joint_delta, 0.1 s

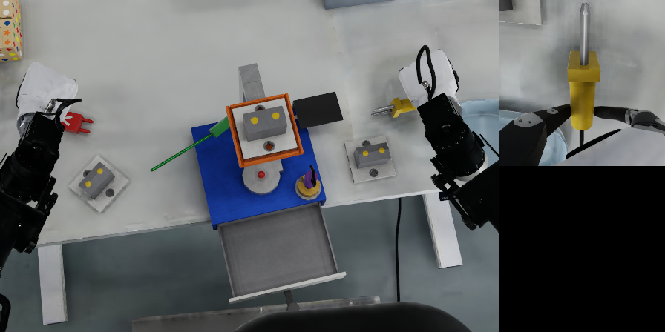R joints 53 -13 11 35 -121 7 -11, 539 -279 34, 4 -12 -99, 97 22 1, 21, tips -15 123 191, -16 172 200, -26 128 150, -48 134 144, -69 139 137. L joints -54 20 -6 -36 120 -1 7, 544 340 39, 0 1 -100, 96 -28 0, 51, tips 57 119 194, 59 192 202, 60 136 146, 80 139 136, 101 145 128. Camera 95 35 1181, 29 -1 -96, -5 -100 0

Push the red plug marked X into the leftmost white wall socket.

R500500500500500500500482t500499500i500500500 L505482500536500517487497t500500500i500500500
